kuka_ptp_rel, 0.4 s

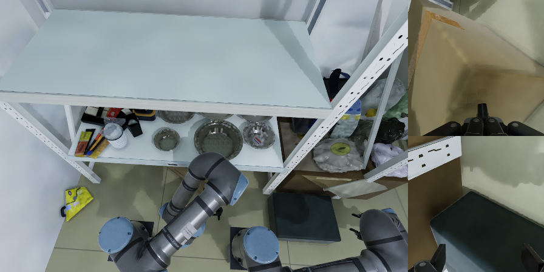R joints -166 -175 -48 -81 130 -11, 199 -901 -291, 52 57 -64, -78 1 -63, 87. L joints -133 -173 -133 83 113 55, 297 -74 -203, 75 -18 -64, -66 -9 -75, 1. Camera -88 -47 1029, 52 2 -85, 6 -100 2

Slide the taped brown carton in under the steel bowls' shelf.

R: GRIP(87.6)
L: PTP_REL {A1 -0.56, A2 -0.01, A3 1.03, A4 -0.37, A5 1.08, A6 -0.18}
L: GRIP(0.3)
